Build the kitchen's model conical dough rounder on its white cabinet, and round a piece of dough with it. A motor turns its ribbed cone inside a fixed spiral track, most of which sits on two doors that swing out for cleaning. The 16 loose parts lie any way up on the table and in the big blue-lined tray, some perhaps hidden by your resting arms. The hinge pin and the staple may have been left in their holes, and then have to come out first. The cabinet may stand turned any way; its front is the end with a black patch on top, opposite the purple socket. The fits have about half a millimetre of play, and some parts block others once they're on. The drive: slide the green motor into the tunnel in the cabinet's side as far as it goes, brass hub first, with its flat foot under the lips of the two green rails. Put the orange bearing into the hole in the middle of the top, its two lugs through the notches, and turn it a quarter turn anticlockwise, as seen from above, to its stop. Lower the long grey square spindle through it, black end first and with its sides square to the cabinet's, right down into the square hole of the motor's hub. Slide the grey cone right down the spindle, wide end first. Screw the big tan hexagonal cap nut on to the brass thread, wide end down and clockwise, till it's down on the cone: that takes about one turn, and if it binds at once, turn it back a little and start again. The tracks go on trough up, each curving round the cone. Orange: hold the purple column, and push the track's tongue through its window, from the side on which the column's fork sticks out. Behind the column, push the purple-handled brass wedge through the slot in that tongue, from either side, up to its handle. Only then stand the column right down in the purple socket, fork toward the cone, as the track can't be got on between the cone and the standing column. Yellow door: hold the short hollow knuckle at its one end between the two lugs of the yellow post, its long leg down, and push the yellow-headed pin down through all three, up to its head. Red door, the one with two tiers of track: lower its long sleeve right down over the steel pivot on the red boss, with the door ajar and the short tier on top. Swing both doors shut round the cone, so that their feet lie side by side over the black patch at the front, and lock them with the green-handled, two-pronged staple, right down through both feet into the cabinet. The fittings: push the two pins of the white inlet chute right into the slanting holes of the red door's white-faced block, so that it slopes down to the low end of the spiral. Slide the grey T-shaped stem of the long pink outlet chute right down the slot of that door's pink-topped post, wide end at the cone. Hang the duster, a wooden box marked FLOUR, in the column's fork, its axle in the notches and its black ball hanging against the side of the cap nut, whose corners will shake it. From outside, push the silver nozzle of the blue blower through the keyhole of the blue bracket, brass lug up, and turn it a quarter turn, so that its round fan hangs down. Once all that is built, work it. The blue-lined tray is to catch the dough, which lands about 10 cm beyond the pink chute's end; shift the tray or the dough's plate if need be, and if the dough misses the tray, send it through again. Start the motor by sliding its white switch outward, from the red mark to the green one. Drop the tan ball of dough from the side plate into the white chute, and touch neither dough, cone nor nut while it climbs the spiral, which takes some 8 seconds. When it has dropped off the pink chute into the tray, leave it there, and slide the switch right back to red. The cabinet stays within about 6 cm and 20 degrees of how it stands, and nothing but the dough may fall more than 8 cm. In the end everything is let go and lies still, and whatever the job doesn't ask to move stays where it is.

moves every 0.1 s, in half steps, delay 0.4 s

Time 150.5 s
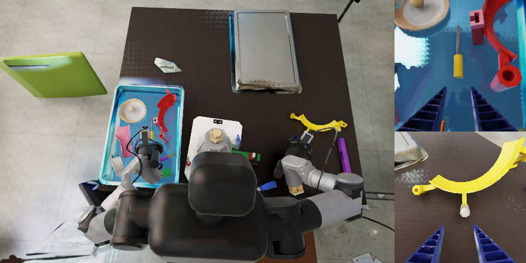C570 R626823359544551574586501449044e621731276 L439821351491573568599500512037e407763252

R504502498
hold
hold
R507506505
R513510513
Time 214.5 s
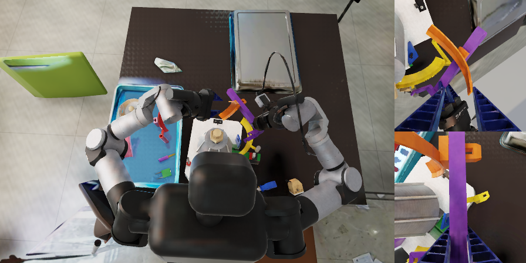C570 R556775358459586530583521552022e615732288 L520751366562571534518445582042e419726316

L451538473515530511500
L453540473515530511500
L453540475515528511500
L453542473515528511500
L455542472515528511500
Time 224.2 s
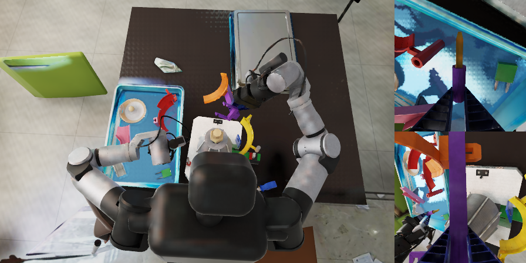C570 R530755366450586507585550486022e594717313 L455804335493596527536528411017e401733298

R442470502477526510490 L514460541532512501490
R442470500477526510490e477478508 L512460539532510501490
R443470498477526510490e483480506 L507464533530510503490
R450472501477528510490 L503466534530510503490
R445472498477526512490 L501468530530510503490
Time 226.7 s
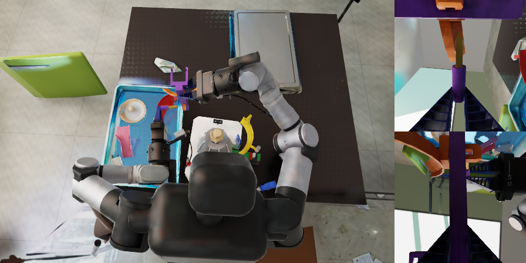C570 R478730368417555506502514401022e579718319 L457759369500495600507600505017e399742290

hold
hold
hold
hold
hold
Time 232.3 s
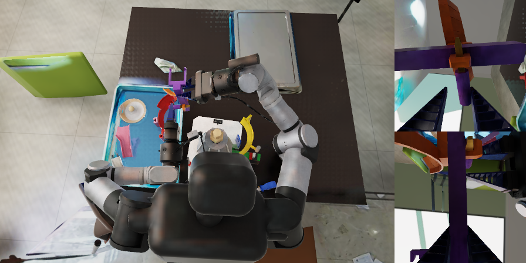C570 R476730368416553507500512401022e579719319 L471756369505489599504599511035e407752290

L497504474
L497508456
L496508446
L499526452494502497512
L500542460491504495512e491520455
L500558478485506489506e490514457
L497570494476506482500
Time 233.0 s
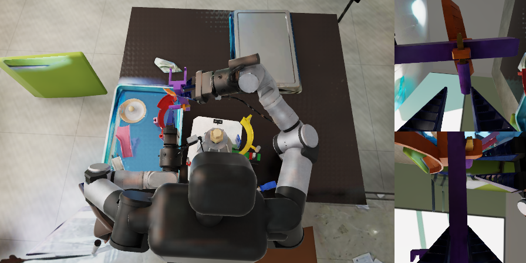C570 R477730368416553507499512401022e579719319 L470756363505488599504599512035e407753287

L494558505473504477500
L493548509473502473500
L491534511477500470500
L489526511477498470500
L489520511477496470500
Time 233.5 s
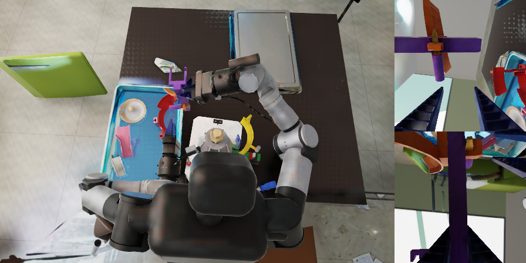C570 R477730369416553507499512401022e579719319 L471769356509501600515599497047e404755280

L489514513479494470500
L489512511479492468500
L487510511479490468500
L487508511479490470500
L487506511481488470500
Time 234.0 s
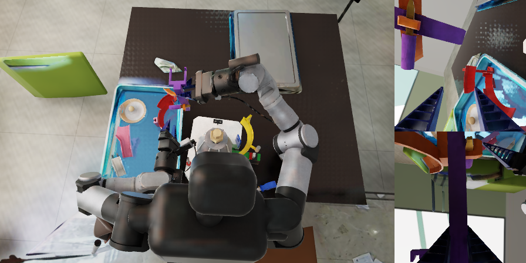C570 R477730369416553507499512401022e579719319 L468778359511521597542588476047e401751279

L487502511483486470500e494496497
L487504511481486470500
L487506509481484470500
L487504511483484472500
L487506509481482472500
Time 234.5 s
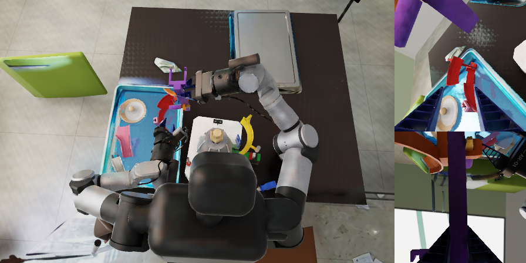C570 R477730369416553507499512401022e579719319 L465782362510538592567566466047e398748280

L485504512481482472500
L483504512483480472500
L483506512485478471500
L485508510483478474500
L485510510481478474500
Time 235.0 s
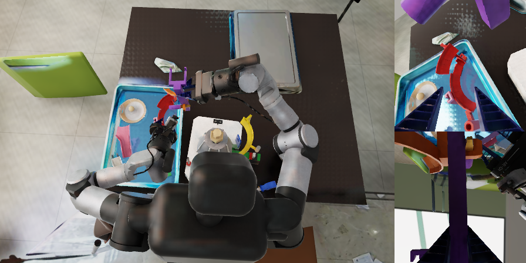C570 R477730369416553507499512401022e579719319 L463784364509551586585541467047e397746281

L485506512485478475500e508512499
L487504509488482481500e510514497
L488508503488484483500
L488508505488484485500
L488510503488484485500
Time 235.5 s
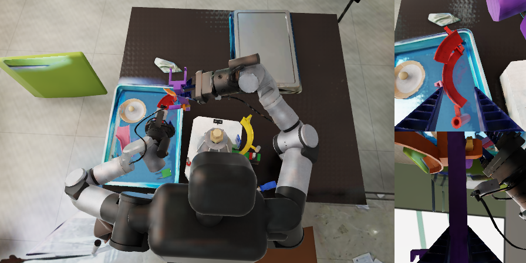C570 R477730369416553507499512401022e579719319 L459786366508563577598510482047e398746282

L491506507490484485500
L492504505493488491500
L496500502498494496500
hold
hold
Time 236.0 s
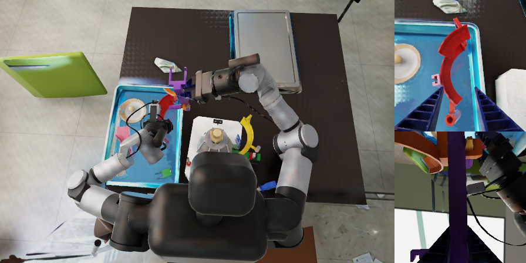C570 R477730369416553507499512401022e579719319 L456788368507570571600493496047e399748282

hold
R506492483 L494506503491488489500
R513484467 L488512505484478480500
R517478452502502498490 L485510512484474478500
R518476444 L485512510484472478500
R516476438 L485512510484472478500
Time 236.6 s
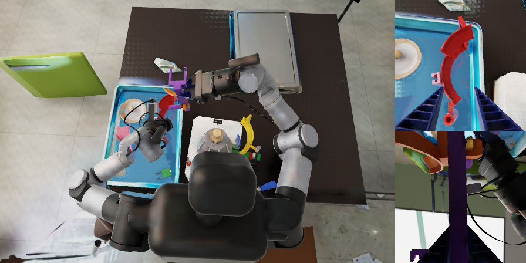C570 R477729368416554507499511401022e580719319 L456789368507572569599489502047e400749283

R516478440500500502490 L487512509484472480500
R518480440498502504490 L487512509484470480500
R520482438498504504490 L489514509484472480500
R524484439498504504490 L487514509484472482500
R526484441496504504490 L487514509482470482500
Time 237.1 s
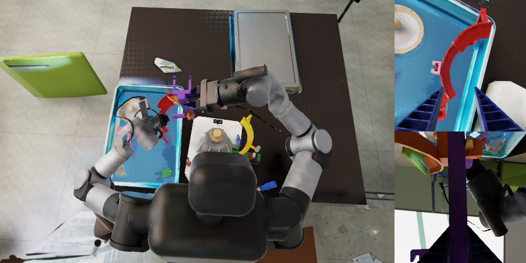C570 R481725357417555508498511401022e589718315 L453792369508580559592472526047e403751285

R532490442495506507490 L489514511482470482500
R536492444495506509490e546520457 L487516511484468482500
R541498448493506507490e545522451 L489516509484468484500
R543500451493506507490 L489516509482470484500
R544508455493506507490 L491516509482470484500
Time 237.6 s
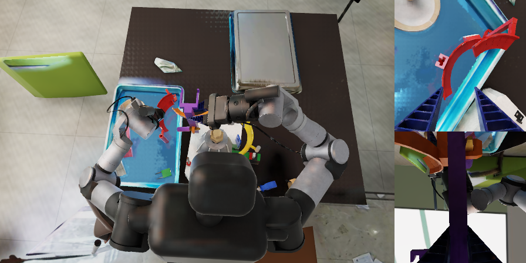C570 R488720340415552510493508401022e602718307 L450796371508588547573463557047e408753289

R544516457492508505490 L487518509482468486500
R538528458494506505490 L489518509480468486500e506484523
R532536459494502505490 L491518509480468486500e505480526
R526546461 L487518511483468488500
R519550468 L491518511481468488500
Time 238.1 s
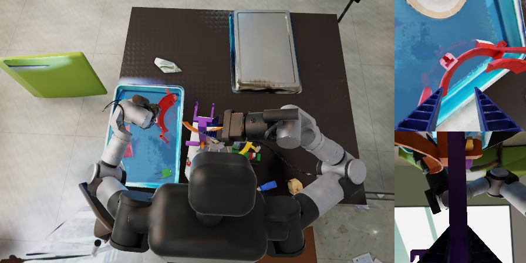C570 R499720327413548512486500401022e615723293 L447801374510593535547464581047e413753294

R513556469 L491516509481468488500
R509558471 L491516509481468488500
R505558471 L491516507479470490500
R503554474500500502490 L491514509479472492500e514468535
R502532482 L495508507487482495500e502474522
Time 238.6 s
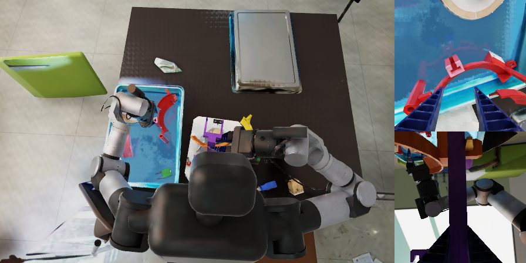C570 R506730318412546512485497401022e622728278 L445806376513597523519475595047e416751300

R500528484 L490498503485484495500
R501530486502498502490 L496492498481482494500
R498528484 L496490500485486495500
R499520490 L500496500494494497500
R499516490
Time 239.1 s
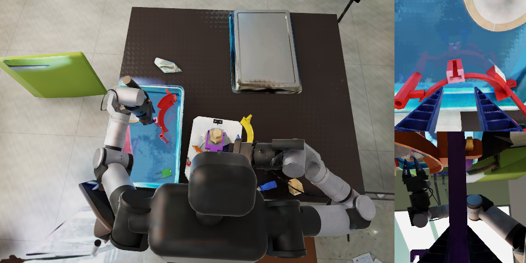C570 R508744312412546513485498401022e623735265 L443809377517598509492493599047e420745307

R499510494
R499508492 Le490488501
R499510494 Le488488501
R497510494 L492500501
R498506496
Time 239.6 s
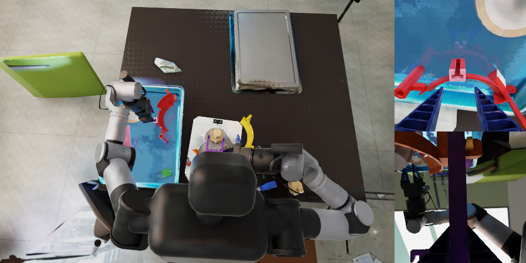C570 R509750309412546512486499401022e622738260 L442808377520598502484501599047e422741311

R498506496
R499508494
R499508494500500502490
R497506494
R498502496
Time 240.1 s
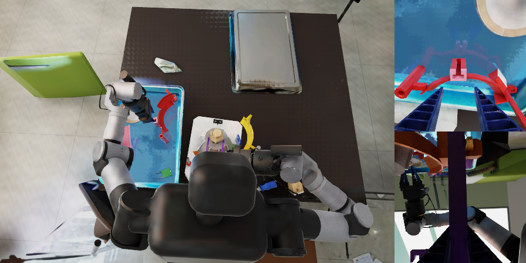C570 R509753308412546512486499401022e622739258 L442808377520598502484501599047e421740311

Le494490503
Le494490503
hold
hold
hold
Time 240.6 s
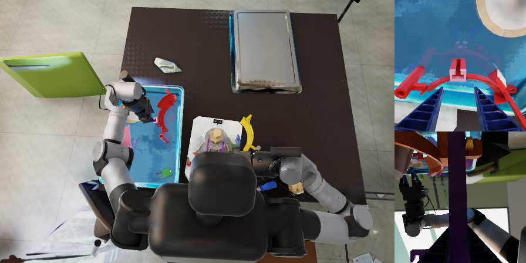C570 R509755307412546512486499401022e622740256 L442808377520598502484501599047e421740311

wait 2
R500504500
R502506500502498502490
R504510502
R504512504
R502512502
R502512500
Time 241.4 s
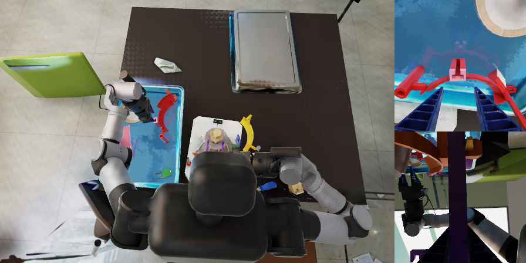C570 R508755307411545512486499401022e621740255 L442808377520598502484501599047e420739311

R502512500
R502512500
R500510500
R500510500
R500512502
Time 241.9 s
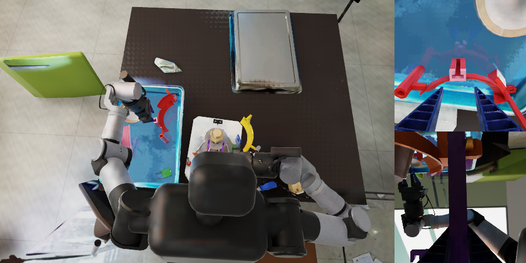C570 R509757307411544512487500401022e621742254 L442808377520598502484501599047e420739311

R502514502
R502514500
R500514500
R500514500
R502514500
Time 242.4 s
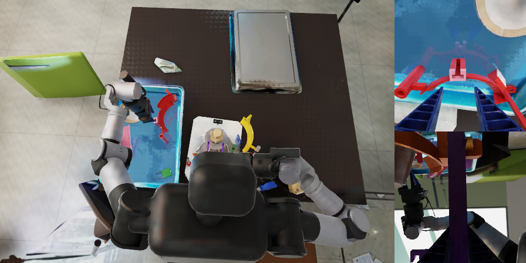C570 R509759307411544512487500401022e620743253 L442808377520598502484501599047e420739311

R502514502
R500514502
R500514500
R500512500
R502512500
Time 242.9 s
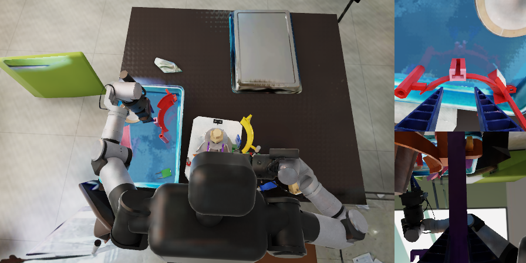C570 R509763307411544512487500401022e619744252 L442808377520598502484501599047e420739311

R502512502
R500514502
R500514500
R502512500
R502510500
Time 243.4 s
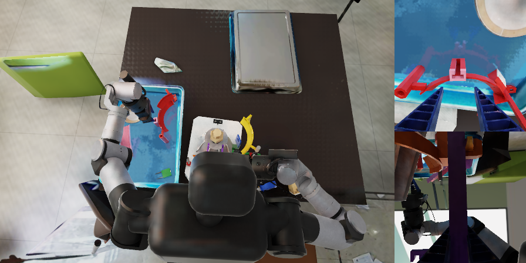C570 R509766307411544512487500401022e619745251 L442808377520598502484501599047e420739311

R500510500
R500512500
R500510500
R502510500
R504512500
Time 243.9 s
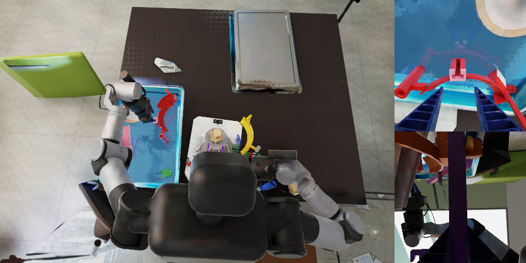C570 R509768307411544512487500401022e618746250 L442808377520598502484501599047e420739311

R504512502
R500500500500500500490
hold
hold
hold
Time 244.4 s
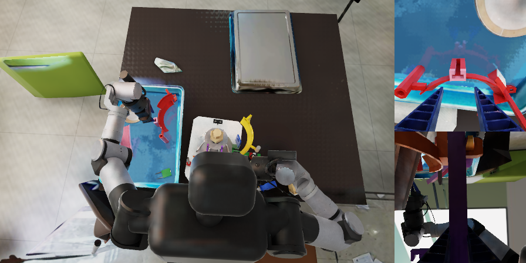C570 R508768307411543512487500401022e617747249 L442808377520598502484501599047e420739311

R500502500500500500520
R500502500500500500520
R502502500500500500516
hold
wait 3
R512496499
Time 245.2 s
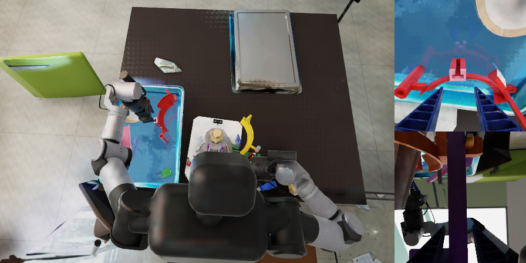C570 R508768307410543512487500401040e617747249 L442808377520598502484501599047e420739311

R522490498
R536486496
R546480493
R554486500497502492500
R559490508495502488500
R562498518492504481490
R563506526489508473490
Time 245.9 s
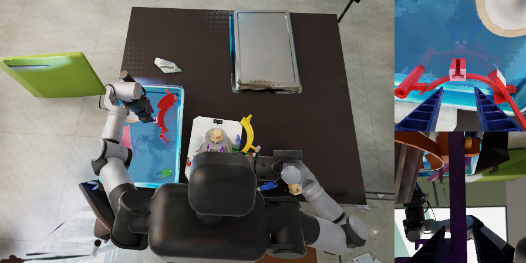C570 R514766306410542512487500401040e619743246 L442808377520598502484501599047e420739311

R561506528489508469494
R559506528489508467500
R557508530489510467500
R558510532489510467500
R556512534489512467500
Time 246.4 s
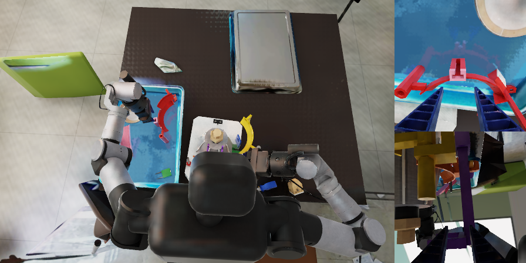C570 R530765310419558511482494402032e625730247 L442808377520598502484501599047e420739311

R554516535489512467500
R554518533489512467500
R554516533491512469500
R532510521496508482500
R524508520498508484500
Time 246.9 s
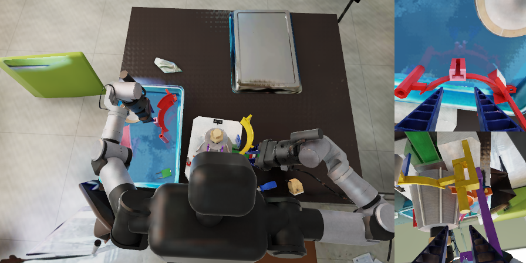C570 R545768318441580510469490405031e629713257 L442808377520598502484501599047e420739311

R530512521498508480500
R524506520500506484500
R517506512499506490500
R515506511499504490500
R509502507499502494500
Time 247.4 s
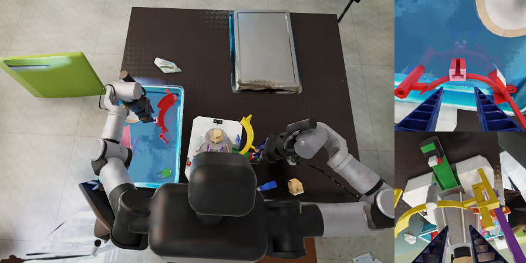C570 R556772324462592509458492409031e628705265 L442808377520598502484501599047e420739311

R505500508502502496500
R509504509501504494500
R509504507501504494500
R509502507501504494500
R509502507499504494500
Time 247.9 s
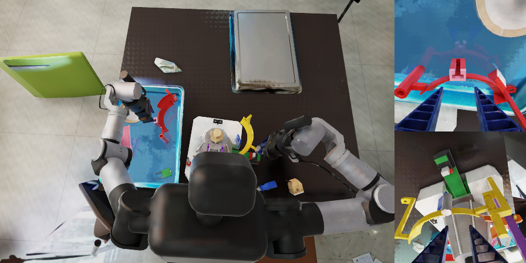C570 R560773327471595511454496411031e628706269 L442808377520598502484501599047e420739311

R509504507501502494500
R507502505501502494500
hold
hold
hold
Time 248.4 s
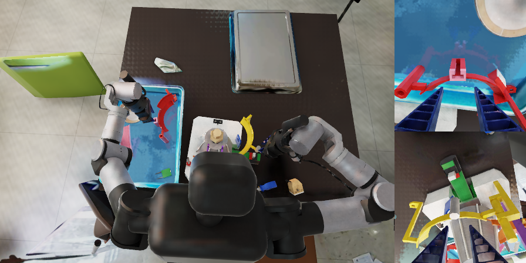C570 R562774329476596512451499413031e627706271 L442808377520598502484501599047e420739311

hold
R500518502498500502500
R502530504
R502528504
R498522502
R496520502
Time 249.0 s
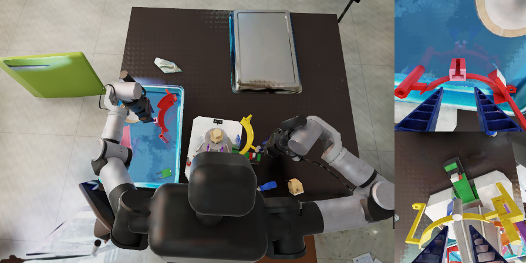C570 R563774330478597513450500413031e627707272 L442808377520598502484501599047e420739311

R496518500
R498514500
R498508500
R498510500
R498512502
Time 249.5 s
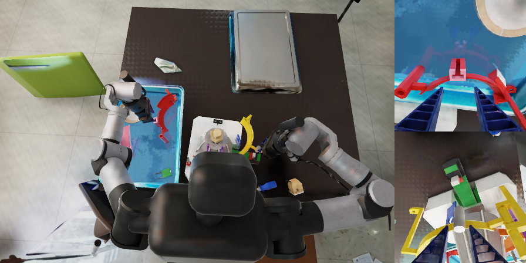C570 R563780331478597512451499413031e627711272 L442808377520598502484501599047e420739311

R498512502
R498508502
hold
hold
hold
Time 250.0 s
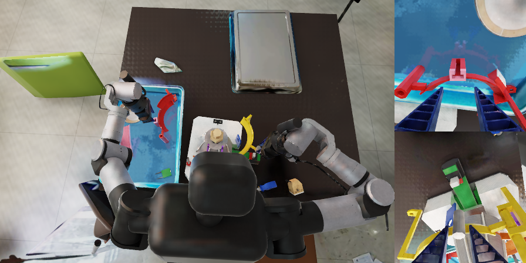C570 R562783331478597512451499413031e627713273 L442808377520598502484501599047e420739311

hold
R500500500500500500495
R500500500500500500495
R500500500500500500495
R500500500500500500495
R500500500500500500495
R500500500500500500495
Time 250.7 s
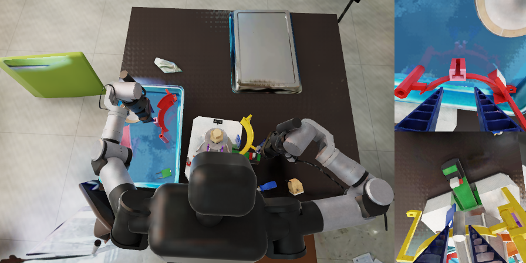C570 R562784331477597512450499413028e626714273 L442808377520598502484501599047e420739311

R500500500500500500495
R500500500500500500495
R500500500500500500495
R500500500500500500495
R500500500500500500495
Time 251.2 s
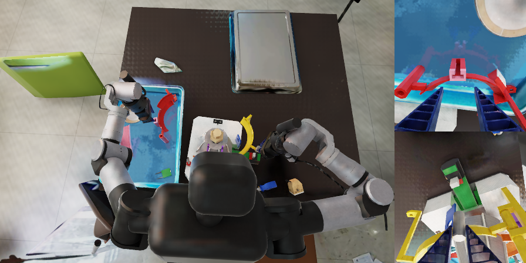C570 R562784331477597512450499413020e626714273 L442808377520598502484501599047e420739311

R500500500500500500495
R493500509500486500508
R484500520500472500500
R478500522498468500500
R478500520500468500500
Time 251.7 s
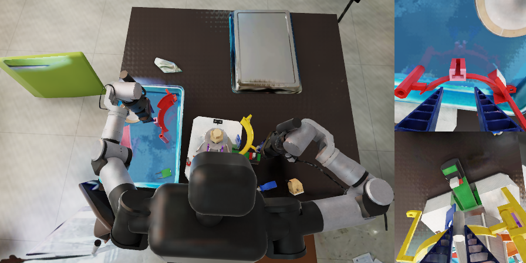C570 R562784331477597512450499413017e626714274 L442808377520598502484501599047e420739311

R476498519500470500500
R478498516498472500500
R485498512500482502500
R487500507500486500500
R487500507500484500500
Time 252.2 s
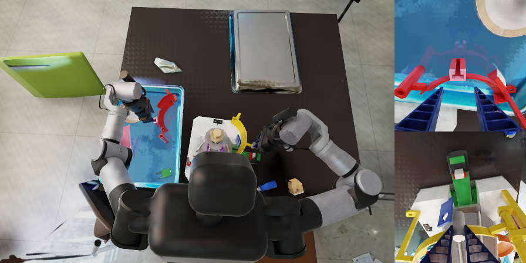C570 R558784335475597507472499404017e623719281 L442808377520598502484501599047e420739311

R487500507500486500500
R492500505500490500500
R492500503500490500500
R492500503500490500500
R492500503500492500500
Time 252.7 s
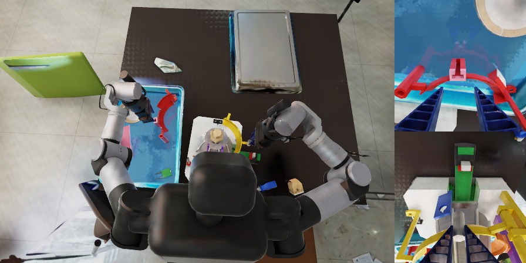C570 R553784338475597501492499400017e618723289 L442808377520598502484501599047e420739311

R494498503
R496498500500496500500
R496500500500494500500
hold
R498500500498496500500
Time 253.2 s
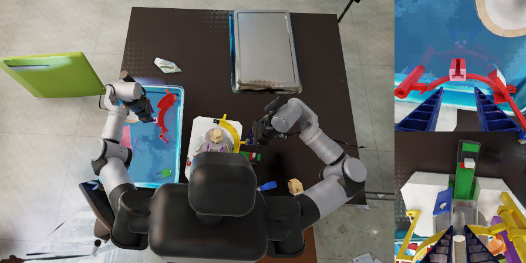C570 R551784339475597499499499400017e616724292 L442808377520598502484501599047e420739311

hold
hold
hold
hold
R498500500500500500520 L500510500500500500508
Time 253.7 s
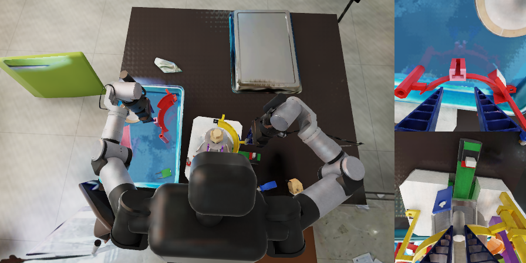C570 R550784339475597498503499400017e614724293 L442808377520598502484501599047e420739311

R498500500500500500520 L502520498498500500508
R500500500500500500512 L501530494
L502534496500498500500
L498522496
L500520496
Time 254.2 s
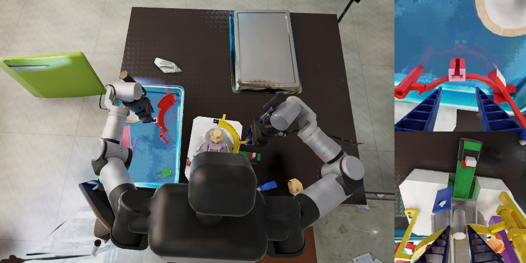C570 R550784339475597498503499400030e614724294 L442809377520598502484501599052e420739311

L502522500
L502524498
L500518498
L500516498
L500510498
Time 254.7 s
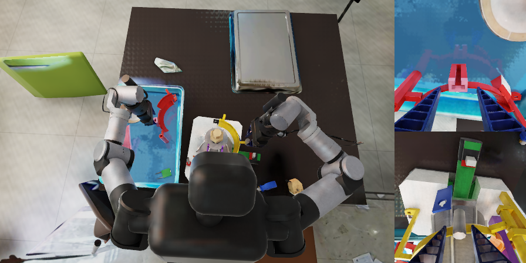C570 R550784339475597498503499400037e614724294 L443815377520598502483501599054e422741311

L500508498
L500512500
L500514498
L500512500
L498508500498500500460
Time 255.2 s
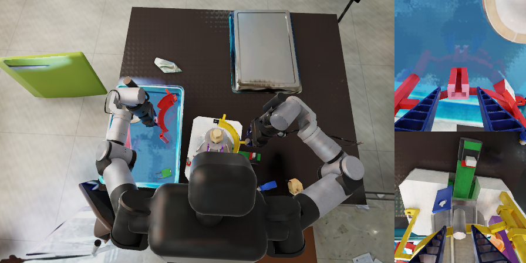C570 R550784339475597498503499400037e614724294 L444818377520598502483501599054e423742311

L498502498498500500460
L498500500500500500461
L500500498500500500473
L498500498500500500473
L498500498500500500473
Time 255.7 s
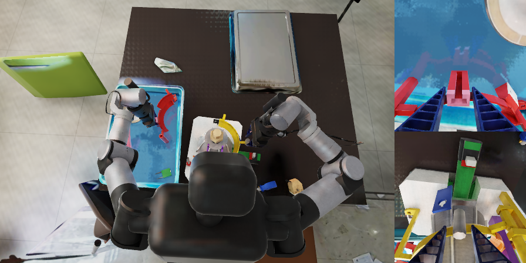C570 R550784339475597498503499400037e614724294 L444821377520598501483502599034e424742311

hold
hold
hold
hold
R500498500 L498488500
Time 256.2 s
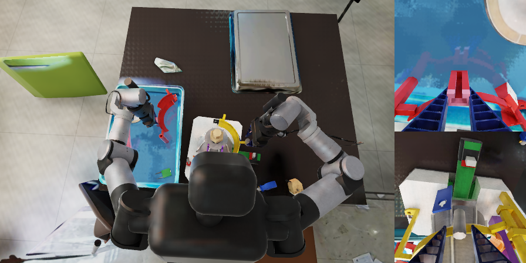C570 R550784339475597498503499400037e614724294 L444821377520598502483502599028e424742311

L500474500
R502494500 L502458502
R502492500 L502448502
R502490502 L511442491496500498490
R500490502 L522440482492502497490
R502490502 L526438479492502497490
R502490502 L522438478490502497490
